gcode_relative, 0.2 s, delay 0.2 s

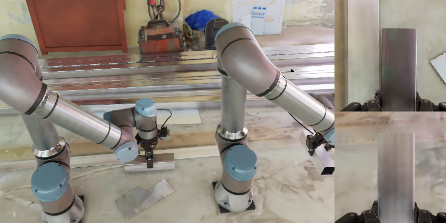R 98 -712 102, 0 1 -100, -8 -100 -1, 52. L 185 -11 43, 0 0 -100, -100 2 0, 52. Camera -624 13 1000, 76 -9 -64, -12 -99 0

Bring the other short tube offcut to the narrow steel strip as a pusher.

T1 G91 G1 X0.0 Y0.0 Z0.0 A0.0 B0.0 C0.0 S11.0
T2 G91 G1 X-0.1 Y0.7 Z-0.6 A0.3 B-0.1 C0.0 S66.7
